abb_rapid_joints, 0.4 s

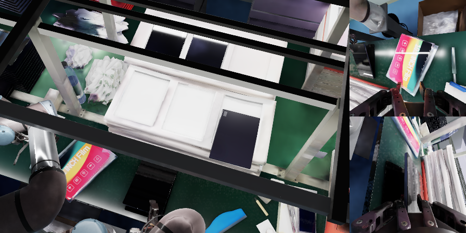R joints 156 -56 152 -234 -125 131, 193 114 69, 77 33 -54, 58 -2 81, 33. L joints 131 -86 109 -100 -111 43, 305 581 183, 8 -42 -90, 0 91 -42, 47. Camera -91 -73 1493, 44 14 -89, 30 -95 0
T_ROB_R: MoveAbsJ [155.7,-56.2,151.6,-234.4,-124.5,131.1], vmax, fine, tool0;
T_ROB_R: g_MoveTo 33.3;
T_ROB_L: MoveAbsJ [130.9,-85.7,108.5,-99.5,-111.4,43.3], vmax, fine, tool0;
T_ROB_L: g_MoveTo 46.7;

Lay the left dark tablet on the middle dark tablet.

T_ROB_R: MoveAbsJ [159.9,-51.3,153.0,-237.3,-126.7,135.9], vmax, fine, tool0;
T_ROB_R: g_MoveTo 38.1;
T_ROB_L: g_MoveTo 46.3;
